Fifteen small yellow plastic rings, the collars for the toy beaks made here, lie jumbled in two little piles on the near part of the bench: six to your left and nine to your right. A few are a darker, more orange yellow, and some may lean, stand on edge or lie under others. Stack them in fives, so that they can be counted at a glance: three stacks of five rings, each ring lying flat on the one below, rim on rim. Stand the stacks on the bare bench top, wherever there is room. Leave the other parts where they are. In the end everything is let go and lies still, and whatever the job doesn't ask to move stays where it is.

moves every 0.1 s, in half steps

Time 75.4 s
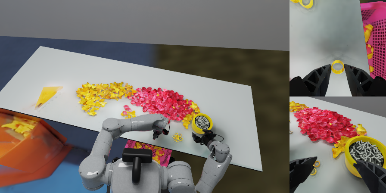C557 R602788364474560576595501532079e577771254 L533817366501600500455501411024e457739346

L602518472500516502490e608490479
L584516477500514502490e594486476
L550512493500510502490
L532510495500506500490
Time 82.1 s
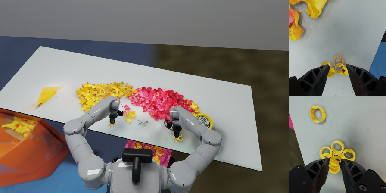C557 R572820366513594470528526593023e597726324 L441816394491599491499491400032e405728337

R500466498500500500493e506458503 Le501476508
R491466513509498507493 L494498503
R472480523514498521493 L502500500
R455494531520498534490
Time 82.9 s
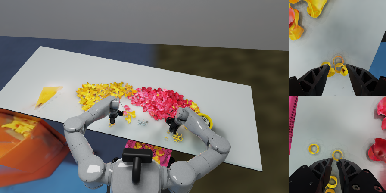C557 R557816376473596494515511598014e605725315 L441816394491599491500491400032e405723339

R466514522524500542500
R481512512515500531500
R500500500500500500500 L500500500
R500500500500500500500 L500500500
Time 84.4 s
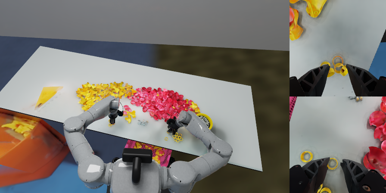C557 R553818379461592504514502599028e607727310 L441816393491599491500491400032e405723339

R511494487498496464500
R505494489497496472500
R499496494498498480500
R502500498499498488500
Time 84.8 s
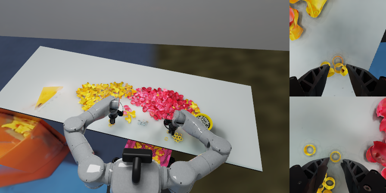C557 R556817377482598502514500599029e606725313 L441816393491599491500491400032e405723339

R496500498
hold
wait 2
R498514500 L500512498
R496524500 L498524498498500502500
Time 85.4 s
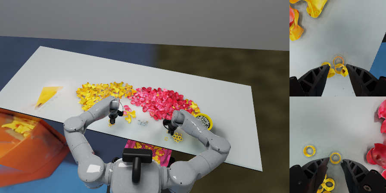C557 R555818377483598502513500599029e605726314 L441817394491599491500491400032e405723339

R496532498 L497532494
R496532498 L496532496
R498522498 L496522496
R498514498 L498512496
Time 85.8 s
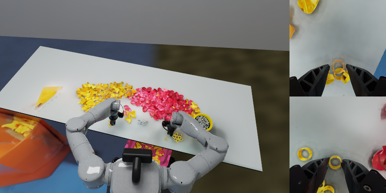C557 R554823377483599502513500599029e604728315 L441822393490599490500490400032e407725339

R498506500500500500486 L498506498500500500484
R498504498500500502486 L498504498500500500484
R500484498500500502492 L498484498500500500491e498482502
R502466498500500500493 L498466498500500500493e494470503
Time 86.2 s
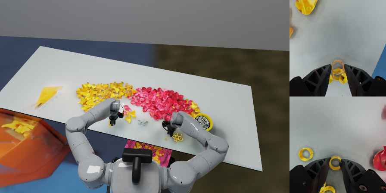C557 R554822376483598501513501599023e604727315 L441820393490599490499490400024e406724339

R492462479502500500493 L508468499500510496493
R481468456502500500493 L519482490499520488493
R476484438 L532494481496532476490
R473492434 L542498478495540470490
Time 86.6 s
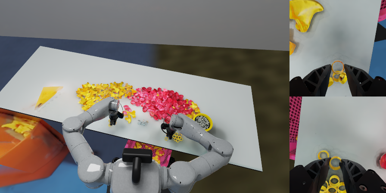C557 R551817368483599502513500599023e608725310 L446817390500599489480490403024e403722338

R481502450 L546506477495544466490
R487508469e506512481 L546510475494548464490
R497506488e503512490 L534512480495544468490
R497502494 L526512483495540470490
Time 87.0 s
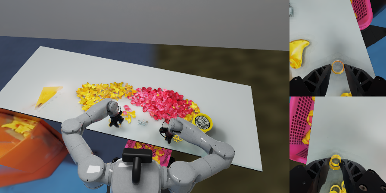C557 R549818362483598502513500599023e609726307 L455818385520596482445495416024e402724336

L517510492498528478490
L508510497499518486490
L504506500499510492490
hold
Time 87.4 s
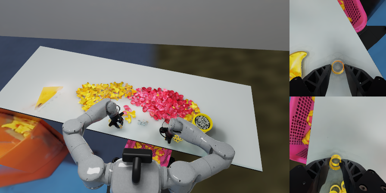C557 R549818362483598502513500599023e609726307 L457820384526594478435500424024e403726337

hold
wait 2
R502510500
R504522500
R504520500
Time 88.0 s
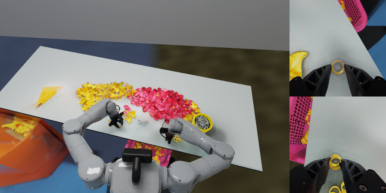C557 R549819362483598502513500599023e609727307 L457820385526594478435500424024e403726337

R500514498
R498508500
R500504500
hold
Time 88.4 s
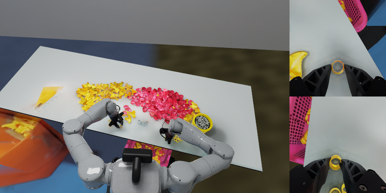C557 R549821362483598502513500599023e609728307 L457820385526594478435500424024e403726337

hold
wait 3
R498500500500500502514 L500510500
R498500500500500502514 L498520500500500504490
R500498498500500500509 L498520498
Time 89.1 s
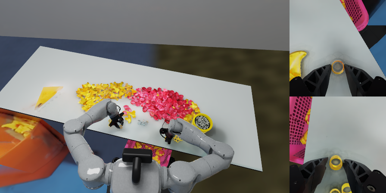C557 R549821362482598502513500599036e609727307 L457822385526594478435500424024e404727337

R502494500 L498514498
R502476500 L496506498500500500514
R502458500 L496502498500500500514
R527460505502498496495 L494484501500500502510
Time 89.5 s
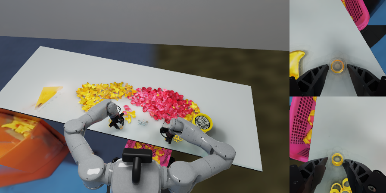C557 R549817362483598501513501599036e609726306 L457823385526594478435500424035e404727337

R551472509501494494495 L494464501
R579486508501492488500 L484464504508510503495
R600494510500490484500 L476474504519520504495
R591500509498490484500 L462484500529534507500
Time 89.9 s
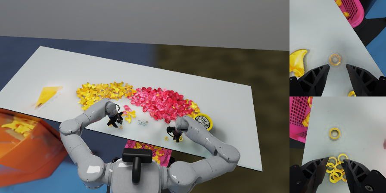C557 R566813363492600501505500600032e612721302 L453817386521597485428505431032e399723334

R577504506498490484500 L451488497535546511500
R549506503499492488500 L451492495539552510500
R528508501499496492500 L453494495541554510500
R512506501 L451496493541554512500
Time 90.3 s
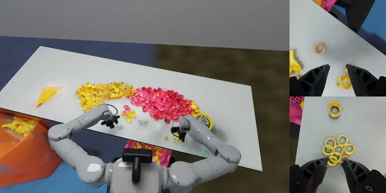C557 R575815364499600500501500600032e612720302 L442815387511599510407514467032e389719324

L453496493543554510500
L463500492539548508500e456504426
L467504489533544509500e465506431
L483506492525532506500
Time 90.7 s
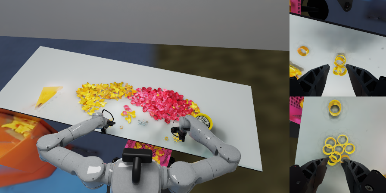C557 R576815364500600500500500600032e612720302 L434815387512593533401511504032e381719311

L489506493517520504500
L497506494508510503500
L497504494
hold
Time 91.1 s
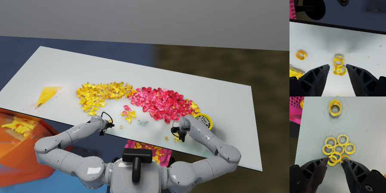C557 R576815364500600500500500600032e612721302 L434816386513592537401510512032e380719308

hold
hold
R498512500 L498512504498500502500
R498524498500500498500 L501524508
R500530496 L501528510
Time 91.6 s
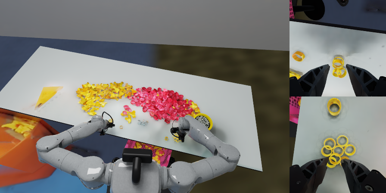C557 R575817364500600500500500600032e612721303 L434818388513592537401509512032e380720310

R500530498 L501530508
R500522498 L501520506
R500514496 L500512502
R500506498500500500484 L500506502498500500484
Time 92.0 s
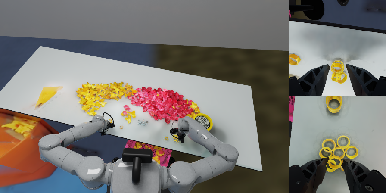C557 R576821364501600500500500600032e611723304 L434822389512592537401509511032e382721312

R500502498500500500484 L500504502498500500484
R498484498500500500491 L500484500498500500491
R498466498500500500493 L500464500500500500493
R474464501500490500493 L516464502492494499493
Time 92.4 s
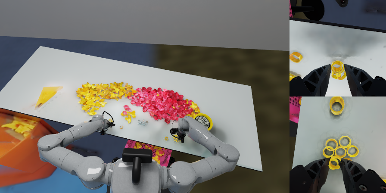C557 R575818363501600499499501600023e611722304 L434819388512593534401509510024e382720313

R450472503502478502493 L534476499482488500493
R415484498502462502490 L554484501470482501490
R399492492500454502490 L562490498462476500490
R404498490498450502490 L568494501458472500490e565520582
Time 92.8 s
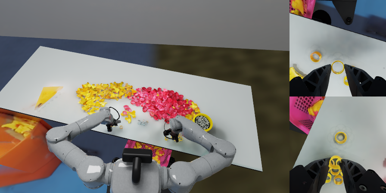C557 R559815363500600500472500596023e609722309 L445817385508599511401509492024e390721324

R423502494500452502490e477522532 L564500500454470503490e576524581
R449506495500464502490e484520520 L559504502456472500490
R465508493500476502490 L545506504460474500490
R486504497500490500490 L523508506472480501490
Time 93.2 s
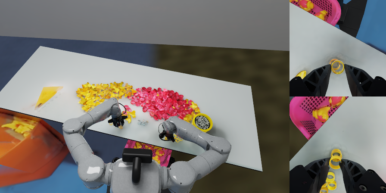C557 R550816363500600500451500587023e606725313 L456817384509598481404503471024e404725338

R493502495 L513508505482486502490
L504506502490492501490
hold
hold
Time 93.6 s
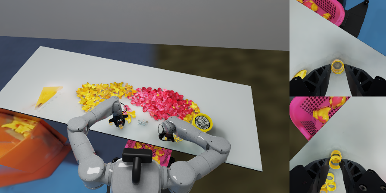C557 R550816362500600500450500587023e605725314 L457818384509597475406500466024e408726340

hold
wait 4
R500508502 L500506502502500502490
R500514502 L500512502504500504490
R500514502 L500512502
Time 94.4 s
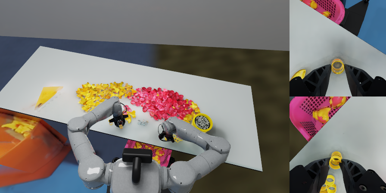C557 R550817362500600500451500587023e605726314 L457820385508597477406499466024e409727340

R500510502 L502510498
R500506504 L500506500
R500502504 Le500488504
Le500488504
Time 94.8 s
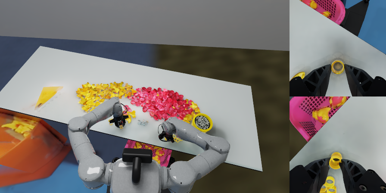C557 R550818362500600500451500587023e605726314 L458821384508597477406500466024e409726341

L496498502
hold
hold
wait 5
R500500500500500500514 L500500500500500500514
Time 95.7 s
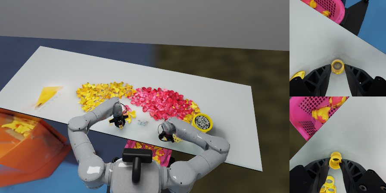C557 R550818362500600500450500587025e605726314 L457821385508597477406499466025e409726341

R500500500500500500514 L500500500500500500514
R500498500500500500510 L500498500500500500510
R500494500 L500494500
R500476498 L500476502
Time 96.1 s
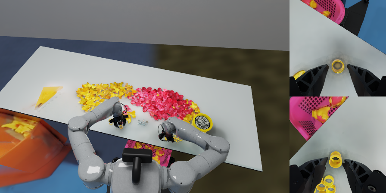C557 R550817362500600500450500587036e605726314 L457819384507597477406499466036e408725341

R500460498 L498460502
R527466509500498500495 L479466512506498501495e481466494
R558482518502494500495 L457478516510494503495e471468487
R593500525500494500500 L428494519515490507500
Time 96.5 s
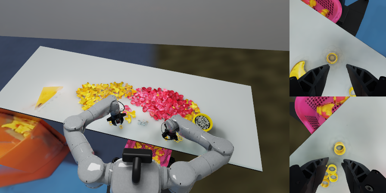C557 R557813364500600500446500584032e608723311 L451814387507598482407500463032e404720339

R611510529500492500500 L416504525521490508500
R603516526500492500500 L424510520519488510500
R586518519500492500500 L441512514519488508500
R556516512 L465512508515492505500
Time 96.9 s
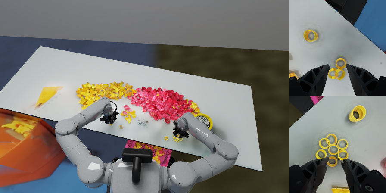C557 R574815369499600500440499580032e611721306 L438816392502600496410500456032e397719333

R537514504500498498500 L478512500508496503500
R514510501 L492508499
R506504497 L498504498
hold
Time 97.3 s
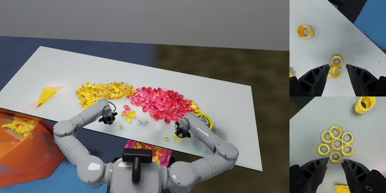C557 R578817370500600500439500579032e611721305 L435817392500600500411500454032e395719331

hold
R500514498 L502514500
R500526498 L502526502
R502532496 L500532500
R502530496 L498530498
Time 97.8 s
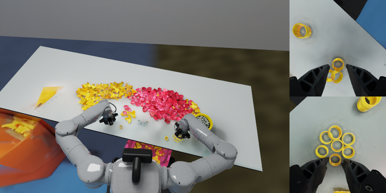C557 R578821370500600500439500579032e610722306 L436821392501600500411501454032e396721332

R500522498 L498522498
R500512498 L498514498
R500506500500500500484 L498506500500500502484
R500502498500500500484 L498502500500500502484
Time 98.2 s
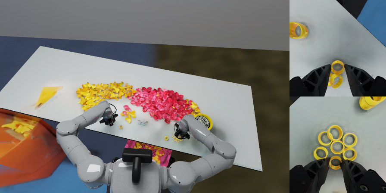C557 R578824370500600500439500579024e610723307 L435824392500600500411500454024e397721332

R500484498500500500491 L500484500500500500491
R500466498500500500492 L500466498500500500492
R471458495500504500492 L522462496500510500492
R443462490500506500492 L543466490500522500492
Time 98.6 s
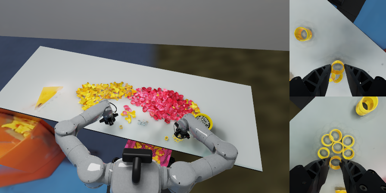C557 R577819369501600499440501580024e610722306 L436819391500600500410500456024e396720332

R406470481500508502490 L572476479500538498490
R387472475502510502490 L586482475500548500490e518510514
R393480475500508502490e482520524 L582490476500550500490e520516516
R411486477500508502490e482522524 L570496477500548498490
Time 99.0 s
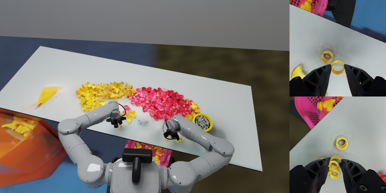C557 R556813364501600500448500585024e608724311 L452815386499600500401499490024e399721335

R440498484500506502490 L543502486500534498490
R461502490500504502490 L527504491500524498490
R483502496 L510504495500512500490
R492500497 L504502496
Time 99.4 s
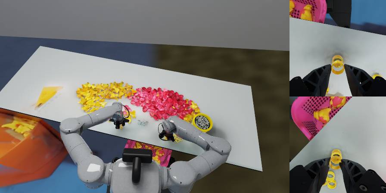C557 R550814362500600500450500587024e606726313 L457816385500600500400500504024e401721336

hold
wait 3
R500506500 L500508498
R500514500 L500516498
R502514500 L500516498
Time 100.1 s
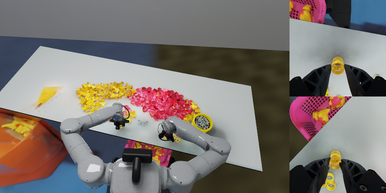C557 R549815362499600500450499587024e605726313 L457818384500600500400500505024e401722336

R502512500 L500510500
R502508500 L500504502
R502504500
hold
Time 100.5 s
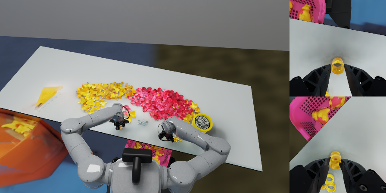C557 R549816362499600500450500587024e605727313 L457818384500600500400500505024e402722336

hold
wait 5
R502500500500500500514 L500500500500500500514
R500500500500500500514 L500500500500500500514
R500496500500500500510 L500496500500500500510
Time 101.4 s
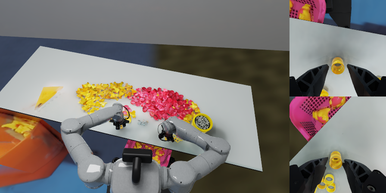C557 R549816362500600500450500587036e605727313 L457818384500600500400500505036e401722336

R502494500 L500494500
R500476500 L500476500
R500460498 L500458500
R528468501500500502494 L473464515505512493494
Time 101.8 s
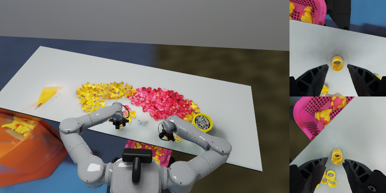C557 R550812362500600500449500586035e607725312 L457814385501600500400501507036e399721335

R559486502500500502494 L448478527513526487494
R595508501 L413496537518538482500
R612520499 L404506542522550476500
R606526495 L403514534521550474500
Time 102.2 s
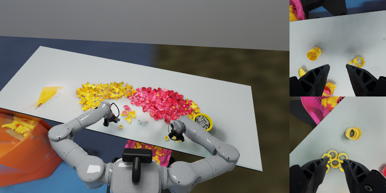C557 R568813362499600500449500586031e612722303 L443813393516598512407511534031e390721325

R588526493 L410516529521556472500e465488453
R556522496 L423518518518552478500e477482470
R536518496 L430520507514548482500e484484482
R512508497 L449514495507532491500e491490489
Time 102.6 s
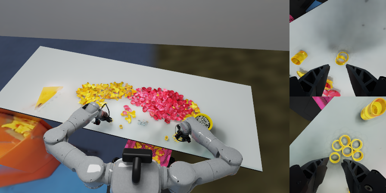C557 R578817362499600500450500586031e613721299 L434816397532593517421517559031e386719320

R506504497 L469508493502510498500
L494500501
hold
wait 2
R500512498 L502508504
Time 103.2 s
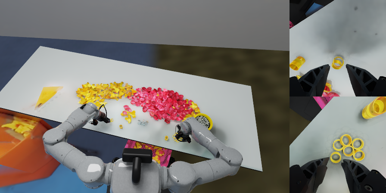C557 R579817362499600500450500586031e613721299 L431816397534593517423517561031e386719320

R502524498 L507520505502500502500
R500530498 L511526505
R498530498 L510528503
R498520498 L504520502
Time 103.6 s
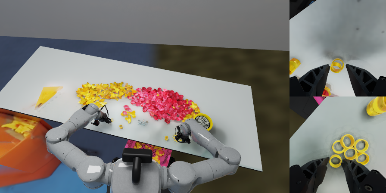C557 R579823362499600500450500587031e613722300 L433821398533593518423516561031e387721321

R500512498 L502512500
R498506502500500500485 L502504500500498500485
R498502500500500500485 L502502500500500500485
R498482500500500500491 L502482500500500498491
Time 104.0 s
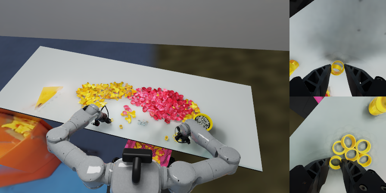C557 R579823361500600499450500587024e613723300 L433822398533593517422516561024e388721322

R498464500500500500492 L502464500500500500493
R468456505502500500492 L518460494494492505493
R440458506502500500493 L537464486489484509493
R400462506 L560470474479476514490
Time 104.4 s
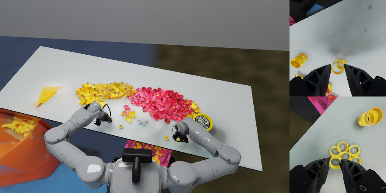C557 R572816361501600499451501587024e612722302 L436816395526596514415516551024e388719322

R382462508 L573472468474468519490e533488545
R386470505 L583478464470466523490e553474567
R406478505e472522543 L574482458465460530490e573460581
R438490502e479518530 L570490457461458530490e587462586
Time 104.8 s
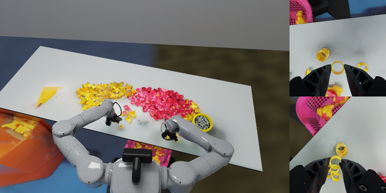C557 R555811362501600499450501587024e608725310 L449813390515599502406513530024e394717331

R458498502 L562494458461458532490e599466584
R480500500 L539502470469466529490e585478564
R492500499 L519506486480478520490e563490542
L502506500493490509490
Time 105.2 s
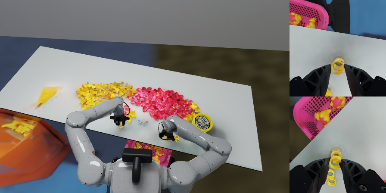C557 R549811362500600500450500586024e606726313 L458813384500598483400501505024e409713343

L494502505
hold
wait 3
R500506500 L500506500
R500514500 L500512498
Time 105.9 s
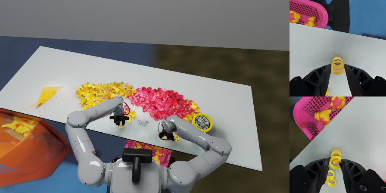C557 R549812362500600500450500586024e606726313 L457814385499598483400500504024e410713343

R500514500 L500514498
R502512500 L500512498
R502506502 L500508500
hold
